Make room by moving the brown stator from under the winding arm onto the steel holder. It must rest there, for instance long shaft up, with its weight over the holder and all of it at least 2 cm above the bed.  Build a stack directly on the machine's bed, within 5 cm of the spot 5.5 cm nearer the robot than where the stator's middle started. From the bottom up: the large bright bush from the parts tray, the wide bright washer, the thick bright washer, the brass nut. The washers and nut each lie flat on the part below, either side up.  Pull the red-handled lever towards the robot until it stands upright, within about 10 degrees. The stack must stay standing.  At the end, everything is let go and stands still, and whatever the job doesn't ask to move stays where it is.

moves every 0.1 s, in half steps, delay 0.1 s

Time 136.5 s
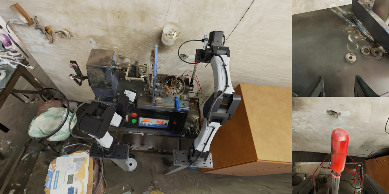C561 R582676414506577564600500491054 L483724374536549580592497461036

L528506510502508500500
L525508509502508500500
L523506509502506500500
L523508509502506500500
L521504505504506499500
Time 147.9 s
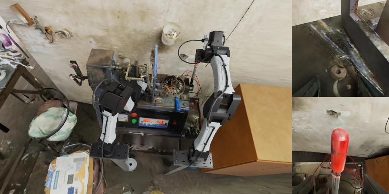C561 R582676414506577564600500491054 L499732395539548578590497457044

L469472448500494498500
L466476440496490501500
L460480433494488501500
L457476433494486501500
L450484430492482501500
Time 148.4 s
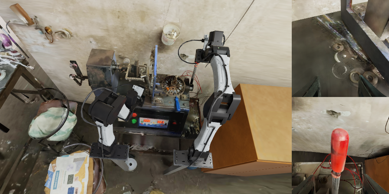C561 R582676414506577564600500491054 L494725383538548579591497458044

L443490425488482504500
L432496431488478504500
L419502438486474504500
L424516450484474504500
L412524460482472504500
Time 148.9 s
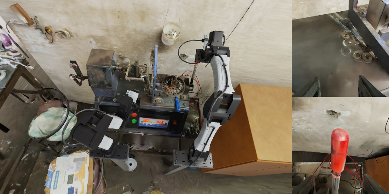C561 R582676414506577564600500491054 L485719370532548582594497465044

L403530467480468505500
L418530473482474504500
L422530472482476502500
L418532473482476502500
L428530474484478502500
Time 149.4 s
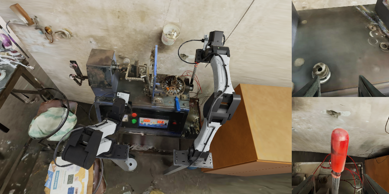C561 R582676414506577564600500491054 L468719367516552584599497484044

L438526472486482502500
L446526473484486502500
L442526476486486502500
L452524476486488502500
L465528483490492501500
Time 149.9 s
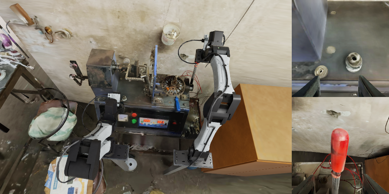C561 R582676414506577564600500491054 L456719365505555583600496496044

L474530487492494501500
L479530491496496501500
L479520497500496500500
L480510503504496499500
L481504507506496499500
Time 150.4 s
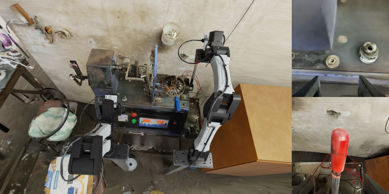C561 R582676414506577564600500491054 L452724364502558581600497499044

L483506506506496499500
L488504502506496499500
L492502499
L496498499
L495502497
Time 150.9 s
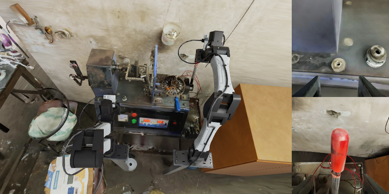C561 R582676414506577564600500491054 L451724365502556583600496501044

L495506495
L495508493
L495508493
L495508493
L495508493
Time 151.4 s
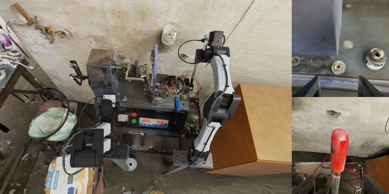C561 R582676414506577564600500491054 L451724365502555583600496501044

L495508493
L495508493
L495508493
L495508493
L495506493
L495504495
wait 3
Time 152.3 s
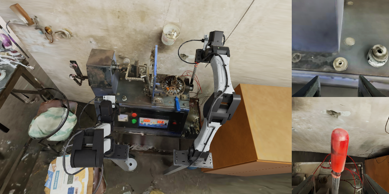C561 R582676414506577564600500491054 L450725364501556583600496501044

hold
L500506514
L502510530
L502514542
L501500554506500501500
L502478556514500500500
L503476552514500500500
